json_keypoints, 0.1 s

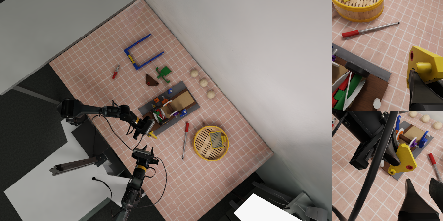R 248 -149 232, 62 40 -67, 58 -81 6, 29. L 296 -84 179, 13 -67 -73, -94 -33 13, 8. Camera 341 -178 1400, 9 11 -99, 78 -63 0
{"right": {"points": [173.0, -197.5, 312.4, 233.3, -129.6, 230.2, 261.9, -169.2, 233.0]}, "left": {"points": [280.7, -3.7, 266.6, 283.2, -88.3, 180.4, 309.2, -79.2, 176.7]}}

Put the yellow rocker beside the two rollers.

{"right": {"points": [179.5, -199.2, 316.0, 239.8, -126.4, 238.3, 262.8, -168.2, 231.9]}, "left": {"points": [277.1, -4.1, 268.4, 289.4, -84.5, 179.6, 308.4, -78.4, 179.0]}}
